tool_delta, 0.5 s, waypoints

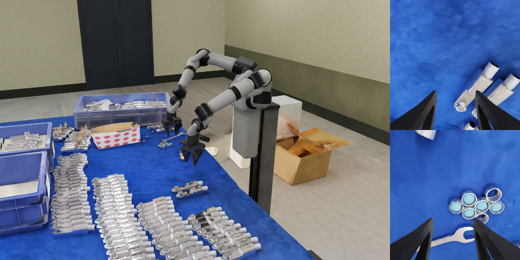R -132 713 1884, 0 100 0, -90 0 -43, 46. L -18 682 1455, -9 100 0, 79 7 -60, 44. Camera 787, 0 34 94, 100 0 0

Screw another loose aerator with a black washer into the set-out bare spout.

R353522496500500442501 L558450471511540448501
